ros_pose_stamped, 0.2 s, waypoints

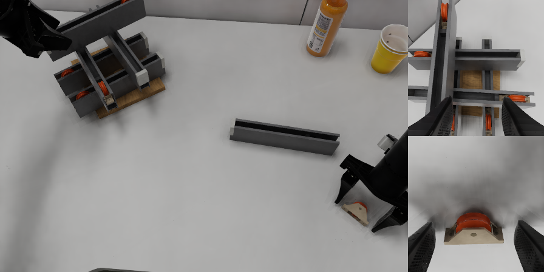R 259 -276 16, -30 23 -93, -62 -78 1, 67. L 442 258 209, 40 -48 -78, -76 -64 1, 42. Camera 25 -23 687, 47 5 -88, 10 -100 0
right_pose: {position: {x: 0.2586, y: -0.2764, z: 0.0162}, orientation: {x: -0.926, y: 0.325, z: 0.184, w: 0.057}}
right_gripper: {position: 0.0675}
left_pose: {position: {x: 0.4415, y: 0.2575, z: 0.2089}, orientation: {x: 0.855, y: -0.396, z: 0.301, w: 0.143}}
left_gripper: {position: 0.0417}

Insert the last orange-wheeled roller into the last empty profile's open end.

right_gripper: {position: 0.0275}
left_gripper: {position: 0.0418}
